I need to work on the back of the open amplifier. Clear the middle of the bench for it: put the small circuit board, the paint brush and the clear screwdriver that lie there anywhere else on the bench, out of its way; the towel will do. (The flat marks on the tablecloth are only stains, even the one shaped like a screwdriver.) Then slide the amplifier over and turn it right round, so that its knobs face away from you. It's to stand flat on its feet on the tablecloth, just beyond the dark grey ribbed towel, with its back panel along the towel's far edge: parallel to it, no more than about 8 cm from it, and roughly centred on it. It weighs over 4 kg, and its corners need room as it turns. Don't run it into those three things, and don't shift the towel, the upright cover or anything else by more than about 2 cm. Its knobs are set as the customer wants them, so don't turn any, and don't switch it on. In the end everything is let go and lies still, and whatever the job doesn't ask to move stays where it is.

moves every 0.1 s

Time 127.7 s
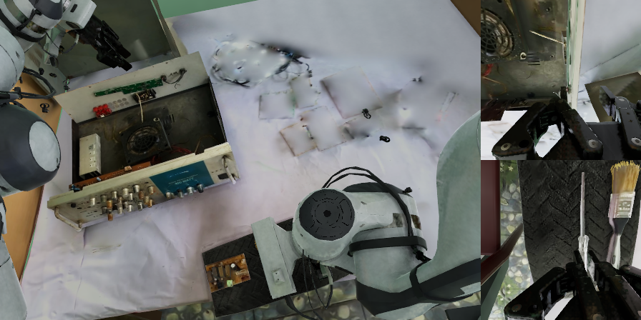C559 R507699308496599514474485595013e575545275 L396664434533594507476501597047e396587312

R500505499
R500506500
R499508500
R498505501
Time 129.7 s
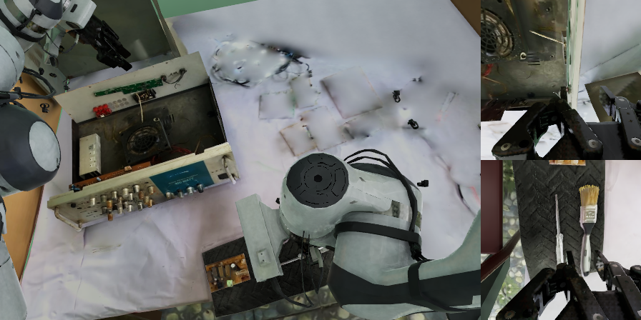C559 R500679311493599512474486596033e587542266 L396664434533594507476501597047e396587312

R464463517496500502506
R461469520496500502500
R463482519497500501505
R467492517497500501500
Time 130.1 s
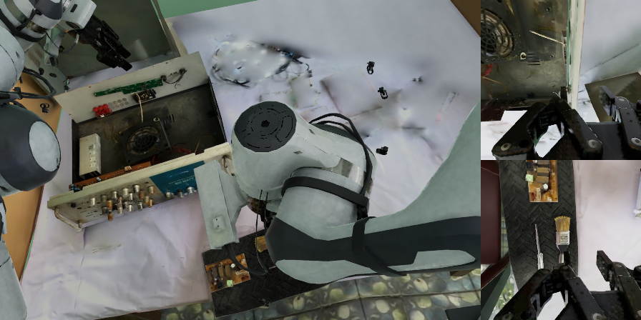C559 R484668318490599508475490596040e583543268 L396664434533594507476501597047e396587312

R470495515
R480495510498500501500
R479496510498500501500
R474499513498499502500
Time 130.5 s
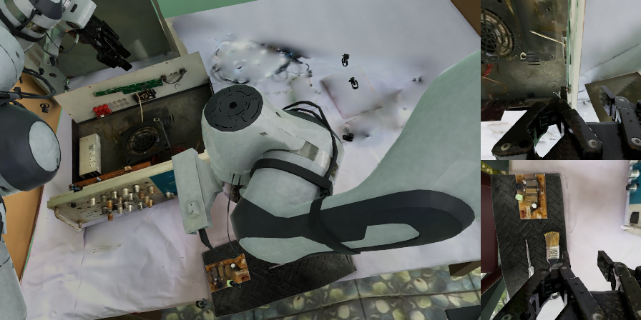C559 R474666323489599506475491596041e576545273 L396664434533594507476501597047e396587312

R466499518498500502500
R478501511
R479498510498500501505
R475497512497499502505
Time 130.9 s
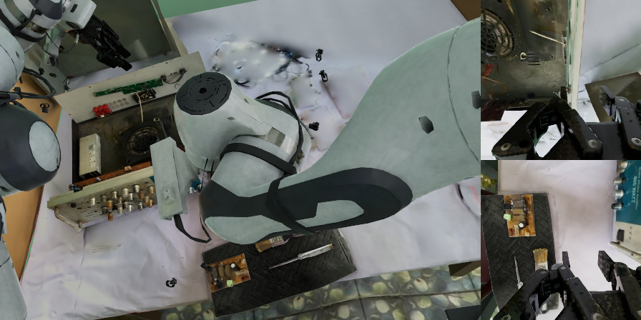C559 R464665328487599504476492597044e568549278 L396664434533594507476501597047e396587312

R466498517497499502500
R477501512
R478498509498500501500
R475496512498500502500
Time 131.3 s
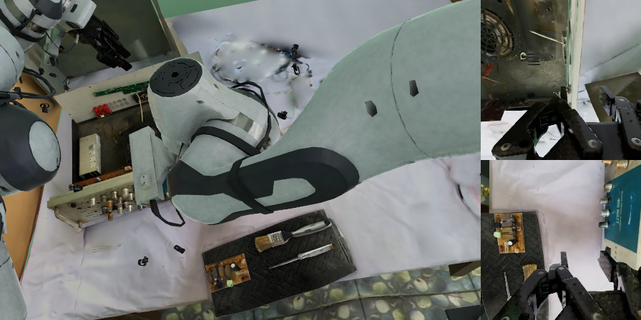C559 R453665333485599502475494597046e560553282 L396664434533594507476501597047e396587312

R466498517497500502500
R477501511
R478499510498500501506
R474496512498500502506
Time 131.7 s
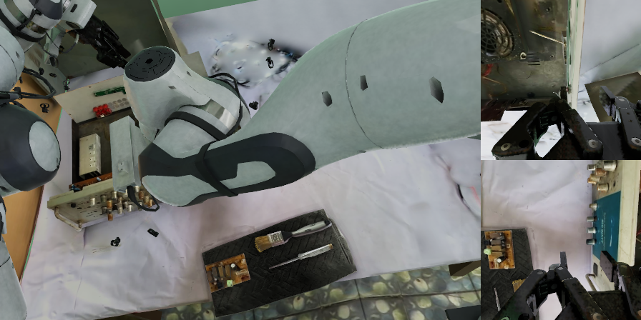C559 R442665339483599500476496597050e553560287 L396664434533594507476501597047e396587312

R466498516497500502500
R477501511497499501500
R479498510
R478495511498500502500
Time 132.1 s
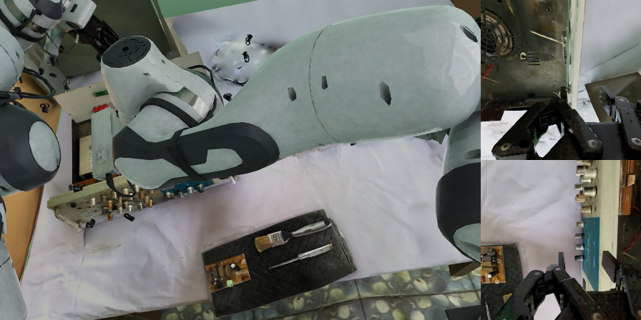C559 R432664344482598498476497597052e546567292 L396664434533594507476501597047e396587312

R474497512497500502500
R479501510
R486498506
R489497505
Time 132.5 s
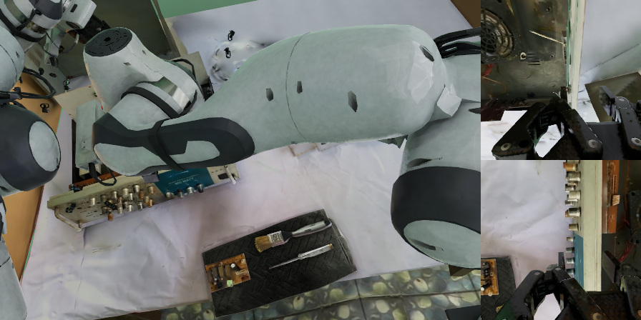C559 R424664347481598496476499597052e541575295 L396664434533594507476501597047e396587312

R490498504499500501500
R490500504
R492500503
R493498503
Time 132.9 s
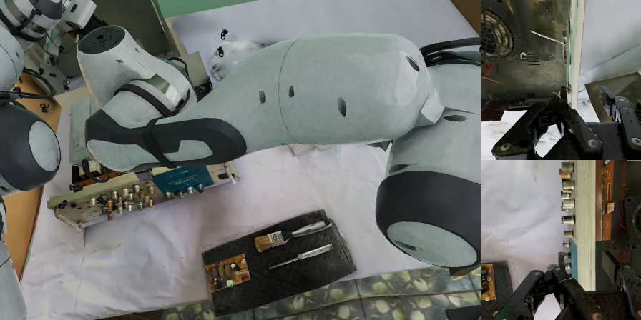C559 R421664349480598496476499597052e539579296 L396664434533594507476501597047e396587312

R493498503498500501500
R493499503
R494500502
R497499501
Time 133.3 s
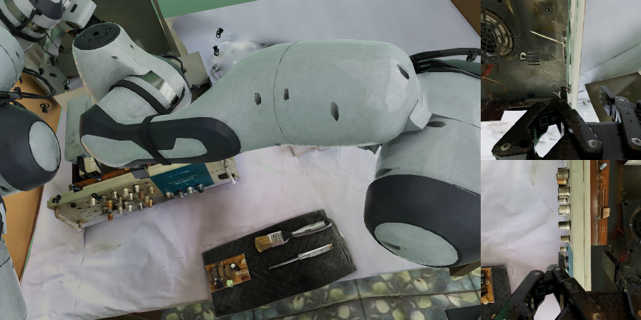C559 R419664350480598495476500597052e537582297 L396664434533594507476501597047e396587312

hold
hold
hold
R504510500 L507510501500499503494
R508519500500499500500 L514518503500499505494
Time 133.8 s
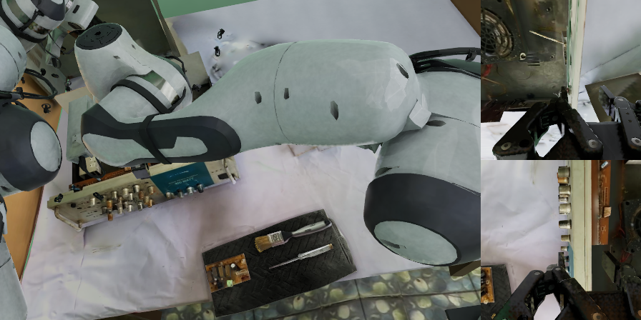C559 R420666350480598494476501597052e537582297 L398666434531595507476501597043e397587312

R506517500 L513516503500499504495
R502513499 L504513502
R501511499 L496513500499500501500
R501516500 L501516501
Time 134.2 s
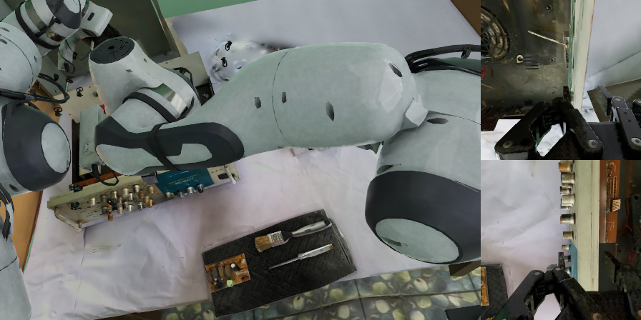C559 R421673350480598494475501597052e537582298 L400673434529596506475501597041e399588313

R500511501 L505511503
R500507501 L501507502501499501495
R500506500 L498506501500500500495
R500508500 L499509500
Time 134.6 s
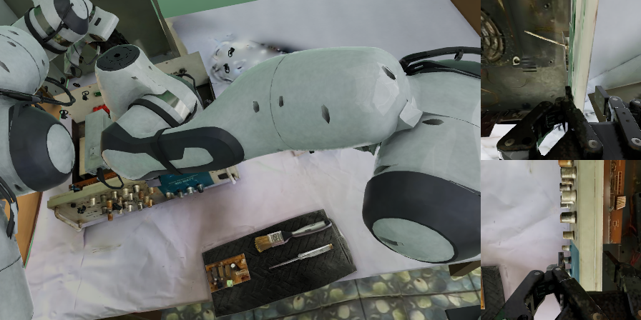C559 R421676350480598494475501597052e537583298 L401676435528596507475501597035e399590314

R499508500 L500508501
R499507500 L500507501
R499507500 L500506501
R499505500500500500460 L500504501501500500464
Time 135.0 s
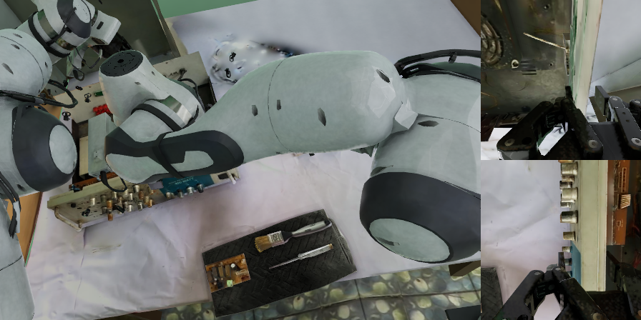C559 R421679350480598494475501597050e537584298 L401679435528596507476501597034e399591314

R499503500500500500460 L500502501501500500464
R499500500500500501460 L500501500500500500467
R499500500500500500461 L500500500500500500477
R499501500500500500471 L500500500500500500486
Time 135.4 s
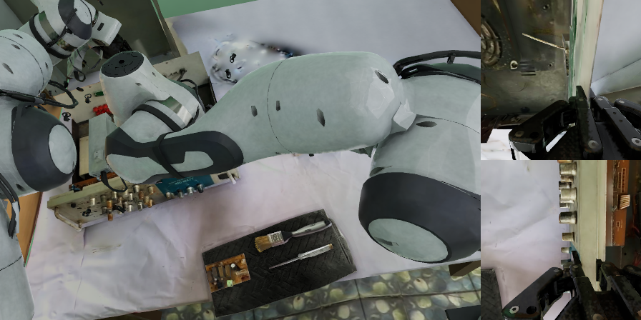C559 R421679350480598494475501597018e536584299 L401679435528596507475500597006e399591314

R500501499500499500481 L500500501500500500493
R500501499500500500481 L500500501500500500493
R501500498500498500481 L498500499500499500493
R503498496 L496500497500498500493
R508496493500495498490 L490500490500495500493
